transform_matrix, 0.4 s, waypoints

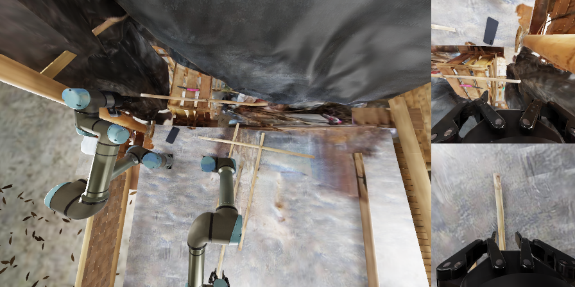R -747 -337 118, 0 0 -100, 24 97 0, 50. L 374 271 420, 48 0 -88, -1 100 0, 88. Camera 21 -292 1103, 15 4 -99, 6 -100 -3
right matrix: -0.972 0.236 0.003 -0.747 0.236 0.972 0.000 -0.337 -0.003 0.000 -1.000 0.118; gripper: 0.050
left matrix: -0.876 -0.014 0.483 0.374 -0.014 1.000 0.004 0.271 -0.483 -0.003 -0.876 0.420; gripper: 0.088

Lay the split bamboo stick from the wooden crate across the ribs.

right matrix: -0.913 0.409 -0.002 -0.599 0.409 0.913 -0.001 -0.344 0.002 -0.001 -1.000 0.178
